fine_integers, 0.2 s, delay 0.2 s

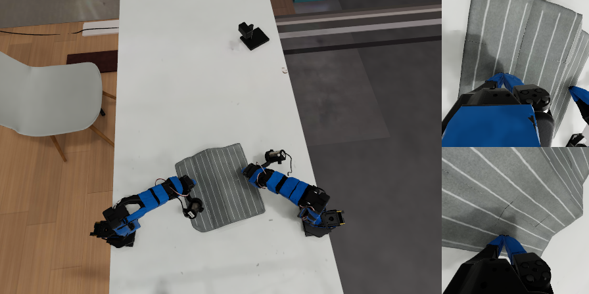R 186 -88 22, 35 41 -84, 54 65 54, 0. L 153 75 23, 29 -45 -85, 47 -71 53, 0. Camera -1 -4 834, 32 -2 -95, -5 -100 0
18557,-8783,2234,9664,26725,7733,0,15280,7532,2268,24836,7457,2166,0

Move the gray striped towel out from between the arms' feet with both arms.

26221,-10693,1823,11671,24680,8411,0,23186,7203,2079,23308,9174,3160,0
